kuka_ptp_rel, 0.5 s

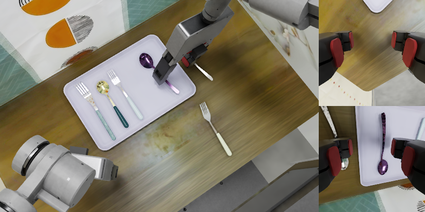R joints 19 107 85 43 -150 -61 -1, 508 -126 35, 4 29 -96, -3 96 29, 106. L joints -62 84 -146 108 30 64 -24, 372 268 97, 0 1 -100, -70 -71 -1, 106. Camera 222 128 1032, 20 -14 -97, -56 -83 0

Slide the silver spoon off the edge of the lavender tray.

R: PTP_REL {A1 0.69, A2 -0.49, A3 -2.86, A4 1.50, A5 3.22, A6 -0.53, A7 -3.06}
R: GRIP(105.9)
L: GRIP(105.9)
